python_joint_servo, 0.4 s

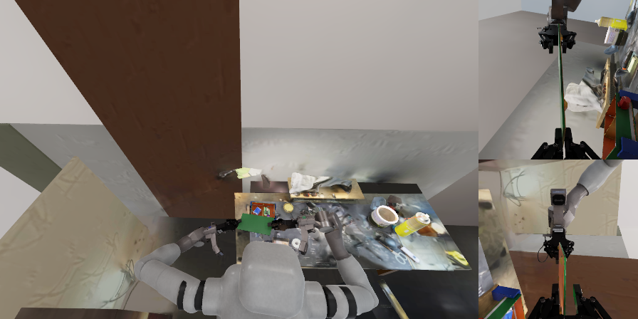R joints 9 46 -9 -114 -3 -57 61, 315 -67 246, 1 94 -33, 10 33 94, 19. L joints -35 56 80 -84 51 -38 60, 360 89 182, 24 -92 31, -10 -34 -94, 3. Camera -63 66 1197, 65 3 -76, 4 -100 -1
right.servo_j([0.151, 0.796, -0.164, -1.981, -0.054, -0.999, 1.068])
right.gripper.move(0.019)
left.servo_j([-0.607, 0.970, 1.401, -1.468, 0.893, -0.666, 1.046])
left.gripper.move(0.003)

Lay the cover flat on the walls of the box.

right.servo_j([0.108, 0.904, -0.092, -1.960, 0.049, -1.044, 1.055])
left.servo_j([-0.607, 0.970, 1.401, -1.466, 0.893, -0.666, 1.048])
left.gripper.move(0.000)
